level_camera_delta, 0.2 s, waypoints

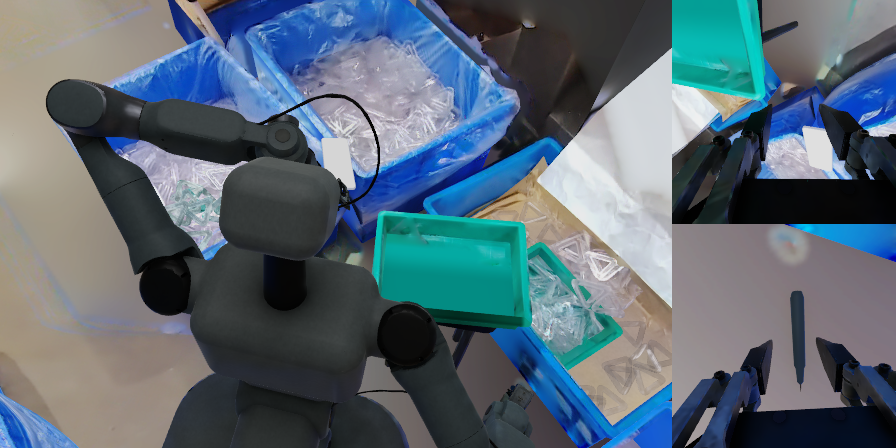R 441 1651 445, 23 94 26, 80 -2 -60, 44. L 5 1133 770, 35 92 18, -94 34 9, 45. Camera 1720, 0 84 54, 100 0 0

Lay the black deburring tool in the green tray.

R502510499500501500501 L500500500500500500501
